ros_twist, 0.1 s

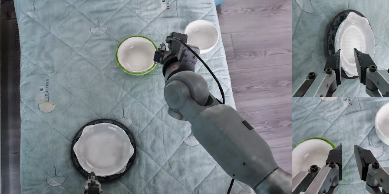R 714 -90 95, 71 1 -70, -20 -96 -21, 21. L 371 147 83, 70 -1 -72, 67 -34 66, 19. Camera 153 34 1208, 35 -4 -94, -12 -99 0

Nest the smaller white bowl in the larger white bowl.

right_twist: {linear: {x: 0.025, y: -0.275, z: 0.000}, angular: {x: -0.07, y: -0.02, z: -0.21}}
right_gripper: {position: 0.031}
left_twist: {linear: {x: 0.000, y: 0.000, z: 0.000}, angular: {x: 0.00, y: 0.00, z: 0.00}}
left_gripper: {position: 0.020}
